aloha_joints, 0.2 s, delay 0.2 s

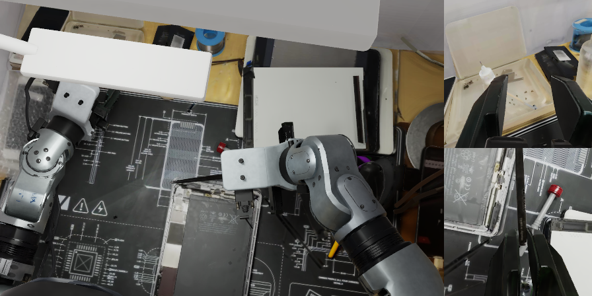R joints -68 -52 57 7 8 14 64, 307 -87 62, 5 42 -91, 95 25 17, 6. L joints -30 21 -1 13 -6 12 -12, 413 155 67, 94 -23 -24, -28 -94 -19, 36. Camera 121 -73 819, 27 5 -96, 19 -98 0
[-0.517, 0.364, -0.024, 0.227, -0.104, 0.202, -0.217, 0.44, -1.191, -0.910, 1.003, 0.128, 0.147, 0.241, 1.115, 0.08]

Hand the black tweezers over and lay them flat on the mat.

[-0.334, 0.405, -0.160, -0.002, 0.012, 0.127, -0.243, 0.43, -1.279, -0.895, 1.026, 0.083, 0.018, 0.111, 1.082, 0.00]
